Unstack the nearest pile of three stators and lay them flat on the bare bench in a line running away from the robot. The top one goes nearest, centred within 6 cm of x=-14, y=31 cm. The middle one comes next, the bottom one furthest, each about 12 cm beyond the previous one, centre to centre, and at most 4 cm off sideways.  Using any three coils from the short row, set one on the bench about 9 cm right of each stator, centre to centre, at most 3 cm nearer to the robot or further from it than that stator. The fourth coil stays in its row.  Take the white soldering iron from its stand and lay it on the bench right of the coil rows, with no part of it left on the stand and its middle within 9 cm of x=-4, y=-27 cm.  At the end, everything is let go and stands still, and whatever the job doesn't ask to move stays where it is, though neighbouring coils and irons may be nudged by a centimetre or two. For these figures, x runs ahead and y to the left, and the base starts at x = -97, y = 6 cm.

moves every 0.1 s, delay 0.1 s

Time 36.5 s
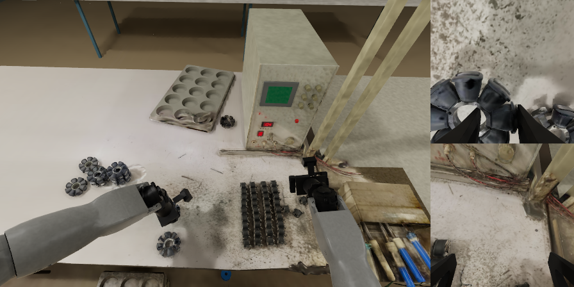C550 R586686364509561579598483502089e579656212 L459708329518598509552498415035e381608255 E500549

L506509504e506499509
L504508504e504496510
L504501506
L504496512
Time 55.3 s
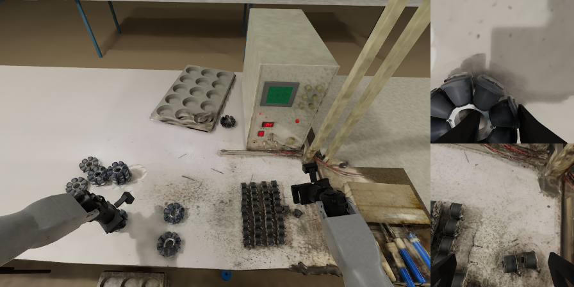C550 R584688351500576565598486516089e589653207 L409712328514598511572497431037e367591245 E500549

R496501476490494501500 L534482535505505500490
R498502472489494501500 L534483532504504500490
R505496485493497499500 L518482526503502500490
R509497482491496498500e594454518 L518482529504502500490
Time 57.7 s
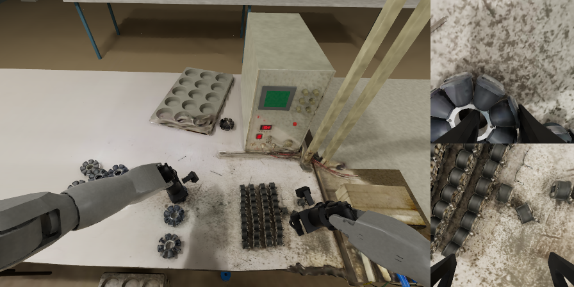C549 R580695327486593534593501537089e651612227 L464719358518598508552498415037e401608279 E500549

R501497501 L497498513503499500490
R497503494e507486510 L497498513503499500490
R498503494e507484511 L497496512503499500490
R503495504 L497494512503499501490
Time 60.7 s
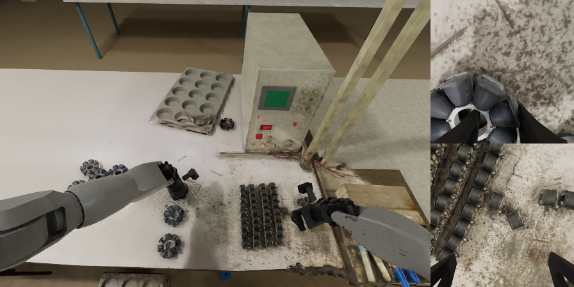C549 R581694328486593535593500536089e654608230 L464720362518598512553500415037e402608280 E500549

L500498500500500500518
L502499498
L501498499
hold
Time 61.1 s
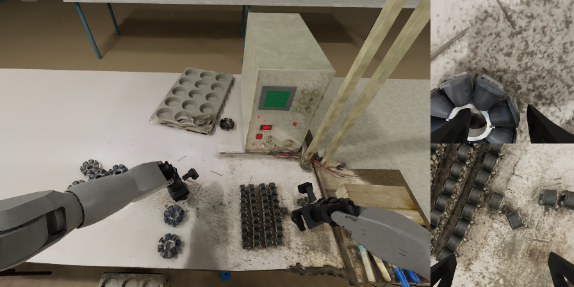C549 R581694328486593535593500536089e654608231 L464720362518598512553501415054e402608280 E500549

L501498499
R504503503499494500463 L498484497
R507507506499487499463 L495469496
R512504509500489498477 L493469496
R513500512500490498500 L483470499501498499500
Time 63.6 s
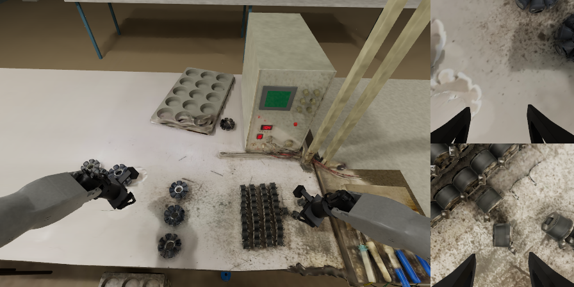C549 R586708334475594524570500571051e653602245 L416693346524593527572501431055e365585247 E500549

R500498501e501493505 L495495496
R501496502 L494496495500499499500
R500496502 L494497496
R501500498 L494496497500498499500
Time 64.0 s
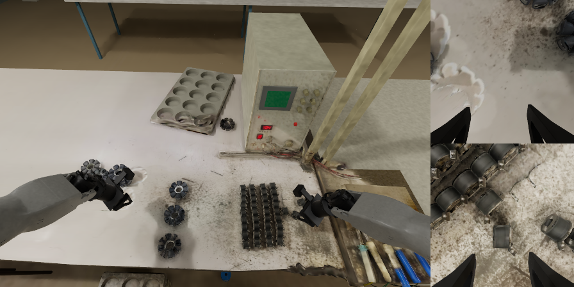C549 R586708335475594524571500571051e653601245 L414693344525593528573501432055e364584245 E500549

R501500498 L497497497
L499497498
L501498499
L502498499
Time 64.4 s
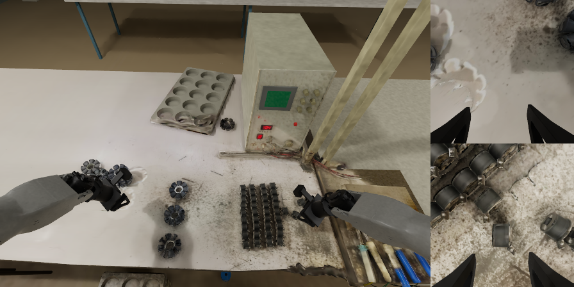C549 R586708334476594524570500571051e653601245 L413692344525593528574501432055e364583245 E500549

L502498499
L502498499
L501498500
L500498500
L500498500
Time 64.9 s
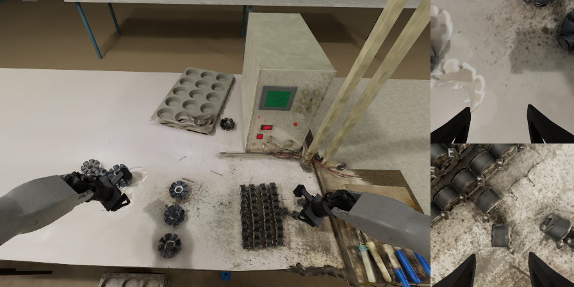C549 R586708335476594524570500571051e653602246 L413692344525593528574500432055e364583245 E500549

hold
L500498500
hold
L500498500
L500498500
L501498500
L501498500
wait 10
R497509502500502500500
R495517503500503500500
R493516501
R491513499
R494511502
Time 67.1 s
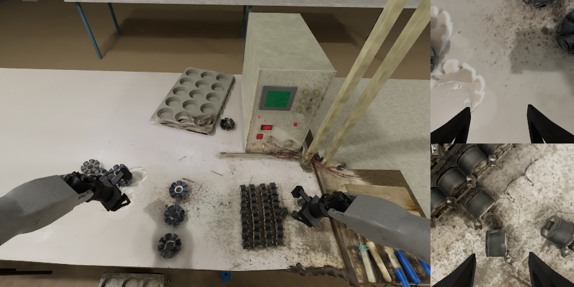C549 R585713336476594525572500569051e650605247 L413692344525593528574500432055e364583245 E500549

R496510503
R496506501
R495505500
R496506500
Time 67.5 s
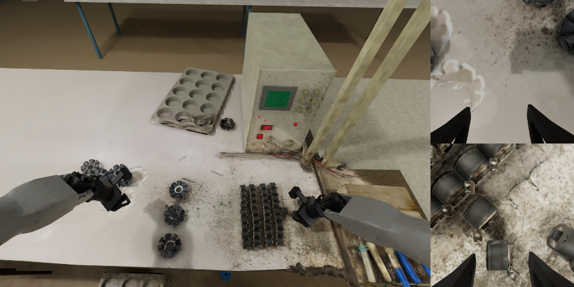C549 R584716337476594525573500569051e649607248 L413692344525593528574500432055e364583245 E500549

R496507500
R495507499
R495507500
R496504499
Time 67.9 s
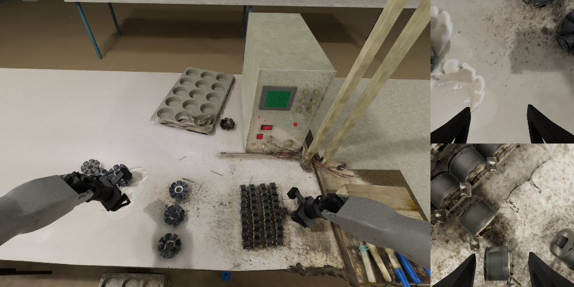C549 R584719338476594525573500569051e647608249 L413692344525593528574500432055e364583245 E500549

R497502499499500501460
R498500498499500501460
R498499499500500500463
R498499499500500500472
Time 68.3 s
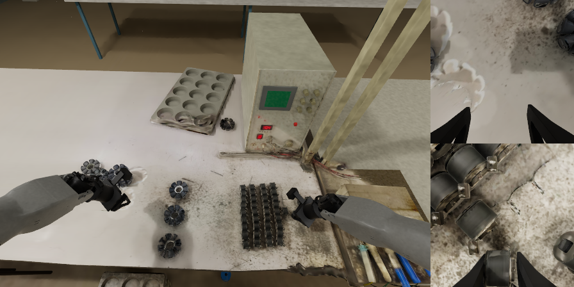C549 R584720338476594525573500569028e647609249 L413692344525593528574500432055e364583245 E500549

R499500499500500500472
R499500499500500500472
R498499499
R497499499
R498499499
hold
L500498500
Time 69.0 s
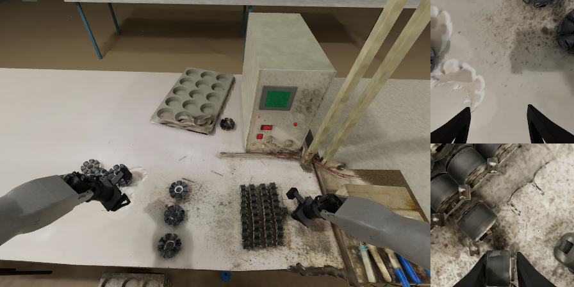C549 R583720338476594525573500569028e647608248 L413692344525593528574500432055e364583245 E500549

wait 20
R500480499
R501462499
R494452500
R490451504
R478467502502500500490
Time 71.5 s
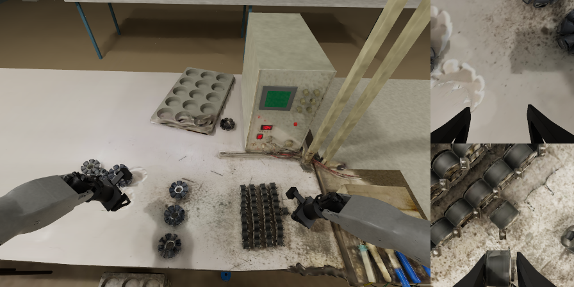C549 R580707335477594524573500569028e650606247 L413692344525593528574500432055e364583245 E500549

R467484496
R463494493
R475496494
R475495496500499500490
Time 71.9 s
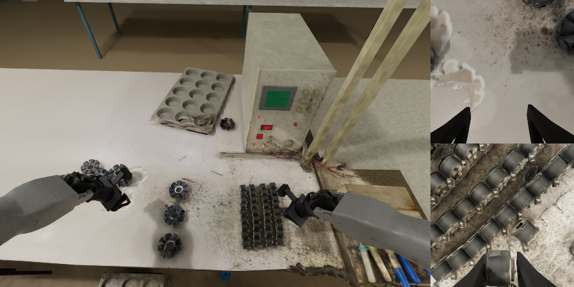C549 R566705331475594523572502570028e648607248 L413692344525593528574500432055e364583245 E500549

R474493498e492501511
R467493497e490503513 L500498500
R474491500
R474490502502499501490
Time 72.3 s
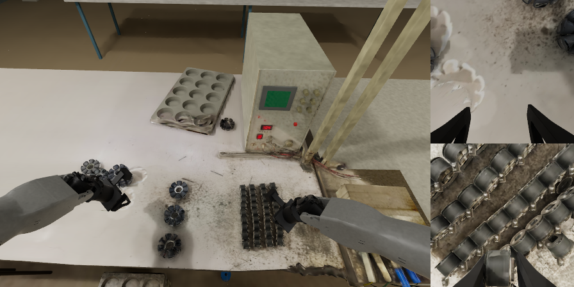C549 R555705328475594523571502570028e644610251 L413692344525593528574500432055e364583245 E500549

R474493497
R468494495e488505512 L500498501
R474495495500499501490e492498514
R473492499
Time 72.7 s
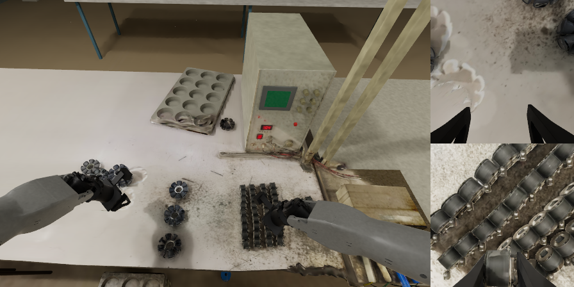C549 R544706322476595521571503571028e640614254 L413692344525593528574500432055e364583245 E500549

R473489506
R467491500502500501490
R474494496e490499514
R475496493e490497516
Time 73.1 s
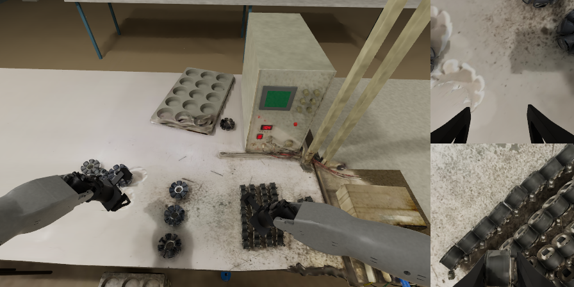C549 R533705321475594522570502571028e634617258 L413692344525593528574500432055e364583245 E500549

R475492501502499499490 L500498500
R467488507503499500490
R473491502
R474493498e486498517
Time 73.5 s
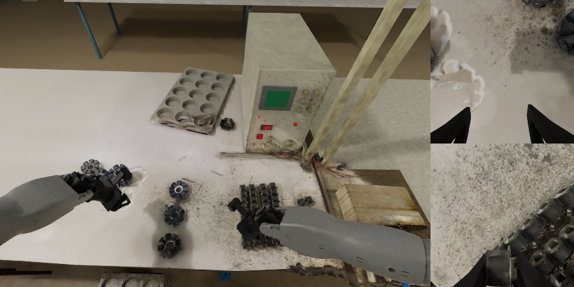C549 R521704318475594522569502572028e628619263 L413692344525593528574500432055e364583245 E500549

R474496497e484497519
R467493499
R472488507503500501490
R474492501e484498515
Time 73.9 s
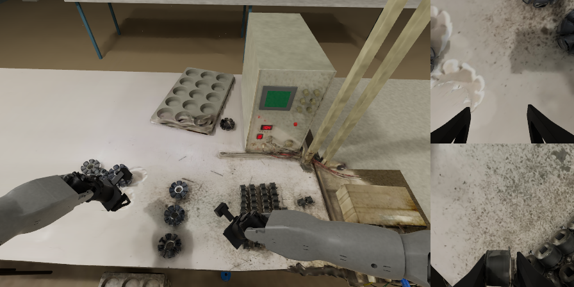C549 R510704316475594522569501573028e621621267 L413692344525593528574500432055e364583245 E500549

R473495498e481499516
R467494499501499500490
R473490504
R474493500
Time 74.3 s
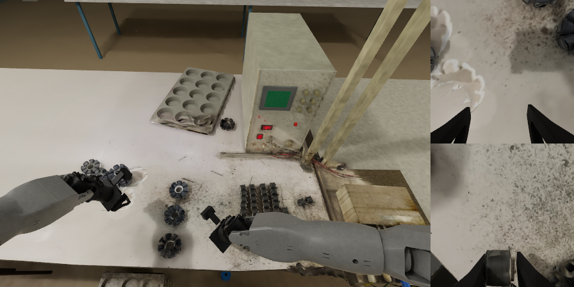C549 R499704312475594522568502573028e613624271 L413692344525593528574500432055e364583245 E500549

R474495499
R466496496e473504510
R473495495e481499512
R474498499501499501490
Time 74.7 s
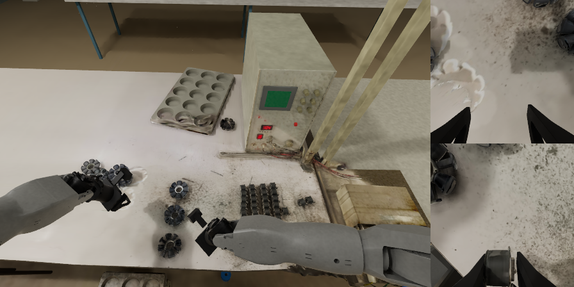C549 R488705308475595520568502573028e604627273 L413692344525593528574500432055e364583245 E500549

R475503503
R475505502502500500490 L500498500
R479510498
R490516499
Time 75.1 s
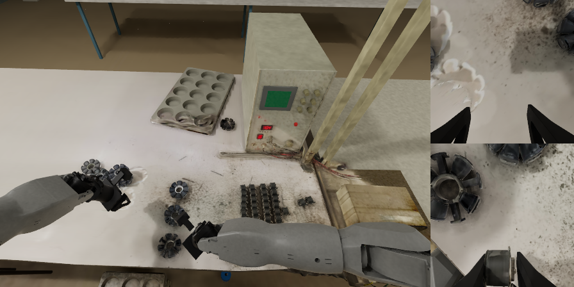C549 R478707307473594522567502574028e597629274 L413692344525593528574500432055e364583245 E500549

R499518504
R503513506
R501508506 L500498500
R500505506
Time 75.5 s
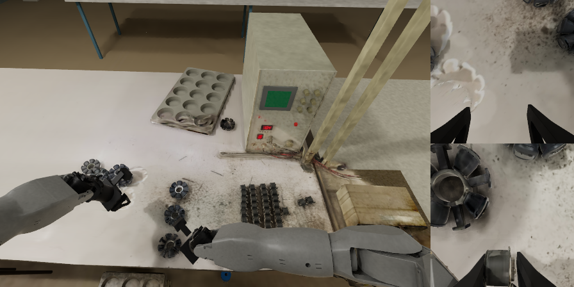C549 R478715307475594522568501574028e593631273 L413692344525593528574500432055e364583245 E500549

R500505505e498503495 L499498500
R501504505e498504493
R503504504
R502503504
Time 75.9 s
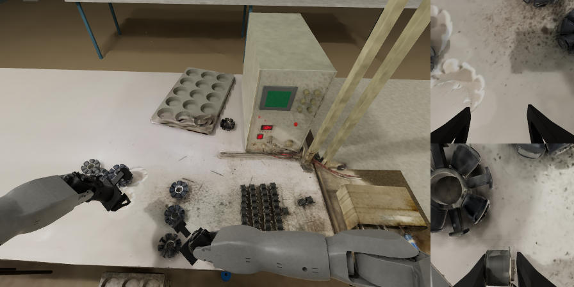C549 R478718306474594522568502574028e592632272 L413692344525593528574500432055e364583245 E500549

R501502507
R501501507
R502498506
R502497506
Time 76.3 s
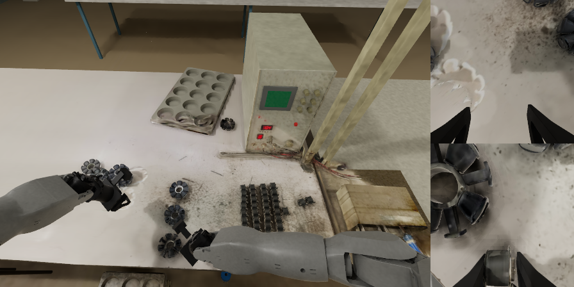C549 R478720307474594522568502574028e592633271 L413692344525593528574500432055e364583245 E500549

R502496506
R502496506
R502496506
R502497505
R501497504
R501497503
R501498502
hold
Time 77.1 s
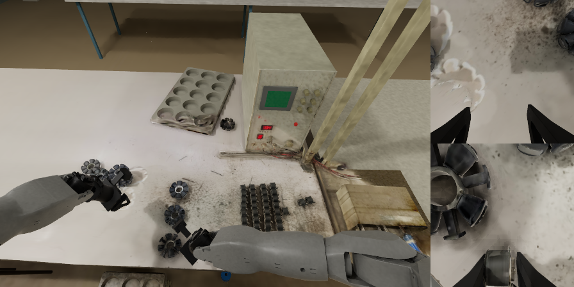C549 R478720308474594522568501574028e592633271 L413692344525593528574500432055e364583245 E500549

hold
hold
hold
hold
R500498500
hold
R500498500
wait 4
R500498500
hold
hold
hold
R500498500500500500540
R500498500500500500540
R500499500500500500535
R500499500500500500514
R500498500
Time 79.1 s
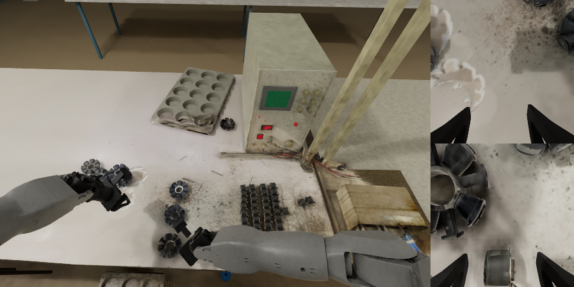C549 R478720308474594522568501574067e592633271 L413692344525593528574500432055e364583245 E500549

R500498500
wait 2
R504481496
R509464492
R518458494500498500489
R526463499500497500489
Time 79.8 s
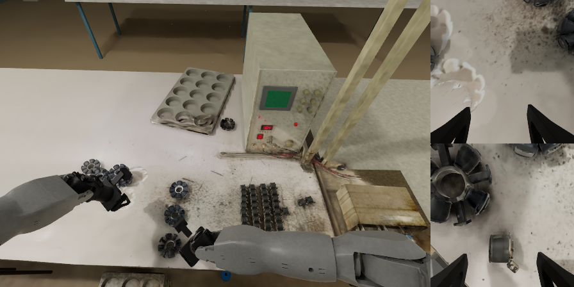C549 R480709305473594522567501575062e598630272 L413692344525593528574500432055e364583245 E500549

R535478508500495499494
R539491516501494499500
R540497520501493499500
R526498512500496499500
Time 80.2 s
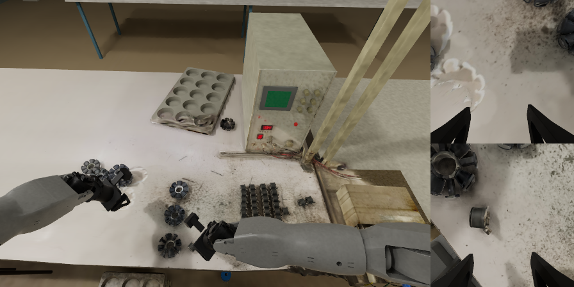C549 R494704309471594520560502580055e610623274 L413692344525593528574500432055e364583245 E500549

R525496512501496499500
R526496510500493500500
R534497512500493500500
R528496516501497499500
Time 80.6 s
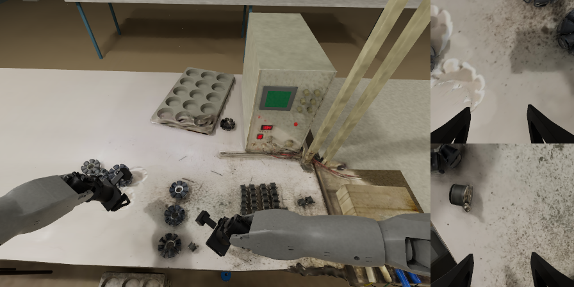C549 R504704311469594516552503585055e618616276 L413692344525593528574500432055e364583245 E500549

R527496516501497499500
R526496512500493500500e518487496
R533497513500493499500e522486493
R528499511
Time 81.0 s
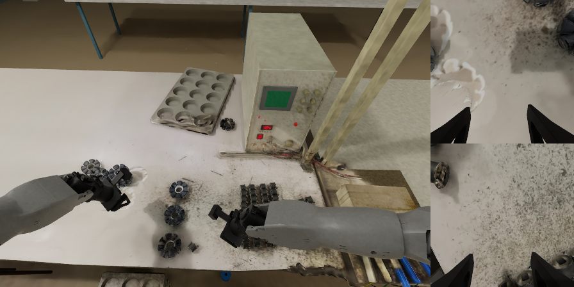C549 R514702318468593516545501589055e625610276 L413692344525593528574500432055e364583245 E500549

R527500509500497499500
R527498509500493500500
R534495516501493500500e519486492
R526494517501497499500e514496488
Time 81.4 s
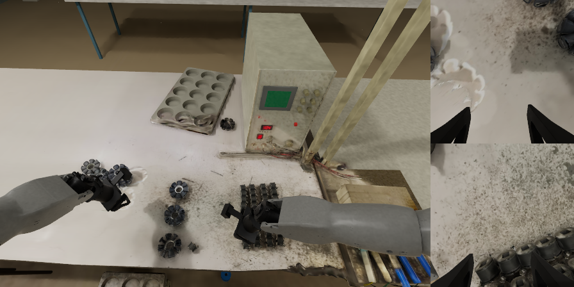C549 R525703320467594512537501593055e631605275 L413692344525593528574500432055e364583245 E500549

R527499513500498499500
R528504502498493500500
R534500509500492500500e516490490
R526494517502497499500e511498487
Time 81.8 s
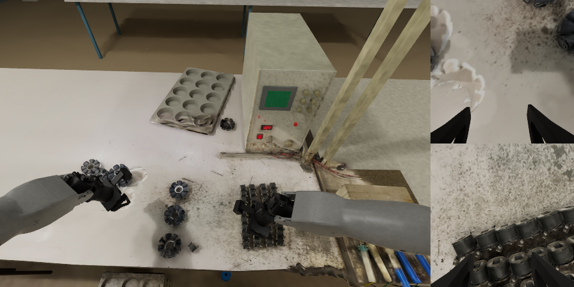C549 R535703323466594508529503596055e636602272 L413692344525593528574500432055e364583245 E500549

R526496516501498499500 L500498500
R528502504498494500500
R534501509499493500500e512493490
R526496515501497499500e508500488
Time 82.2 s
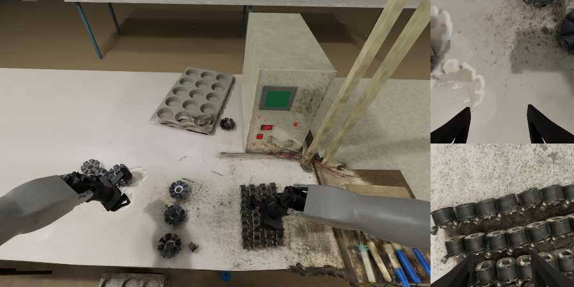C549 R546703328466594505521503598055e641600269 L413692344525593528574500432055e364583245 E500549

R526497514502498499500
R528502505499494500500
R533501508499493500500
R526496514501497499500e505500491
